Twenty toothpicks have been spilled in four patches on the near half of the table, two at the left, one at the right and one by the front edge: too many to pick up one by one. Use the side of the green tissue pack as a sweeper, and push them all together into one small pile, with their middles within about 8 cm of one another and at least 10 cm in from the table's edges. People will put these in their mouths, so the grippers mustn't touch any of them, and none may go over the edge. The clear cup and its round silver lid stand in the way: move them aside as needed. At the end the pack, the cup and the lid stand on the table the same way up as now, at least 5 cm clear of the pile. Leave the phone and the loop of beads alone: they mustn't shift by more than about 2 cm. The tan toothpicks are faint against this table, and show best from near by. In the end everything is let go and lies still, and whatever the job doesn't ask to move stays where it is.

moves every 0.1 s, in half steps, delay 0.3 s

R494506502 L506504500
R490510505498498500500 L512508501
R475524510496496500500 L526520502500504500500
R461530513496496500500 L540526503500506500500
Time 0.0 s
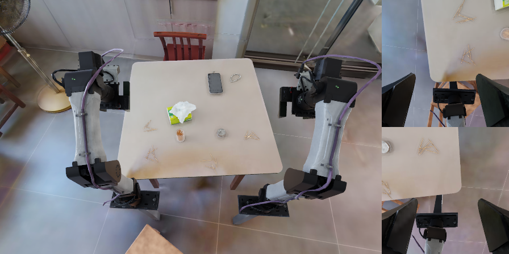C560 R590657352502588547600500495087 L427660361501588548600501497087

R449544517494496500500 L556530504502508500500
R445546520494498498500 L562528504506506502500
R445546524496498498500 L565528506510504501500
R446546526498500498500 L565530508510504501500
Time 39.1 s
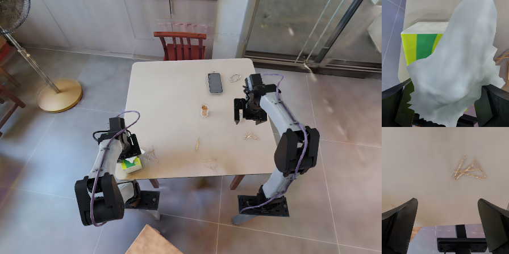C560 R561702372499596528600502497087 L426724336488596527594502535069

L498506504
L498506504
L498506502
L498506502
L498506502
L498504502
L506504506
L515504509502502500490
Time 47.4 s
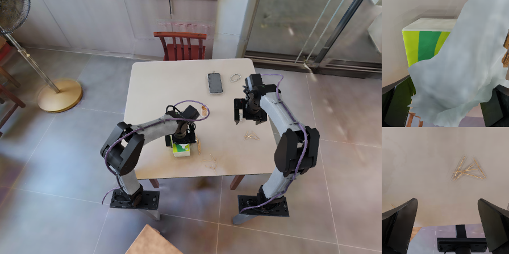C560 R561702372499596528600502497087 L484726353495596527599502512086

L517490519510500493500
R490500499 L517480519510500493500
R482500495502498500500 L517470519510500493500
R457502491502498502500 L517442519510500493500
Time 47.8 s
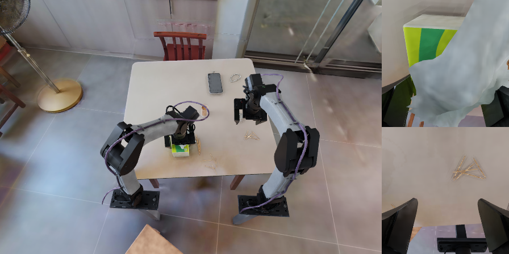C560 R561702372499596528600502497087 L484726352494596526599503511086

R439502486504498504500 L519414521512500493500
R425502483506498504500 L520390525513500491500
R421498485508500503500 L518380527515498489500
R421492489510502505500 L494398524513498491500
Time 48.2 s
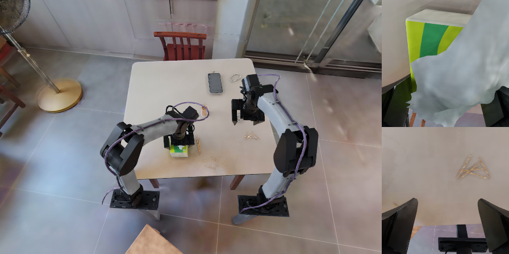C560 R555703371498596527600502501087 L483723351492597524599506511086

R421490493512502505500 L474416524511498491500
R421490493512504505500 L450436525510498493500
R421492493514504505500 L442444530509498491500
R420492495514504507500 L442452530511502491500
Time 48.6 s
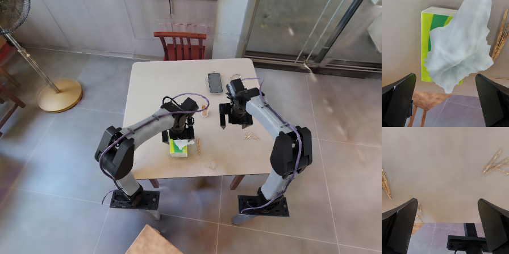C560 R541704366495596526600504506087 L480710352493596526599504513086

R420494499513504507500 L442458528511504491500
R420496499513504507500 L443466524509506489500
R416498502512504505500 L441470524507506489500
R412498506512504505500 L441470524507506489500
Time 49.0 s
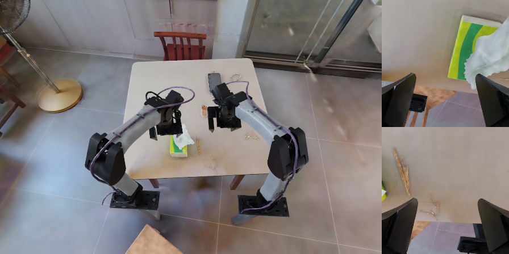C560 R528704362492595529599506509087 L467704354490596527598505518086

R408500510511504507500 L444470526507506489500
R408502510511504507500 L444468526509508489500
R408504510511504507500 L442468528509508489500
R406502508511504507500 L442466530511508489500
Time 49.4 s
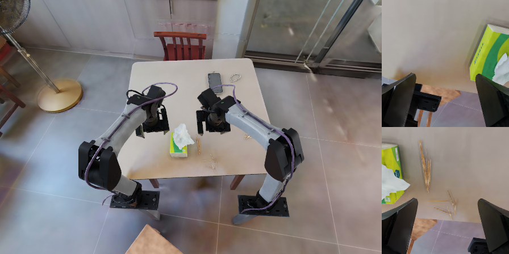C560 R515703358489594531599508512087 L452700356489596526598505521086

R406502508511504507500 L442462534513510491500
R410506508510504505500 L444458538515510491500
R418510509508504505500 L451454543519510491500
R435512510506504504500 L465454546521510491500
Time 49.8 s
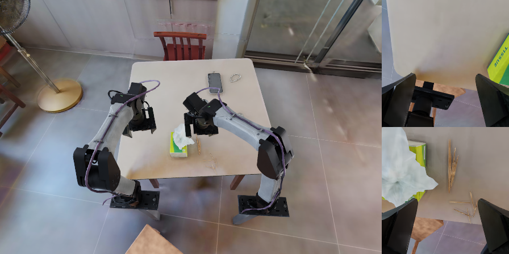C560 R501703356485593533598510515087 L439699355489597522597506523086

R447514514506504502500 L475458548520510493500
R455516515506506500500 L481462547520510493500
R461516515504506500500 L483464547520508493500
R465518512 L485470547518506493500
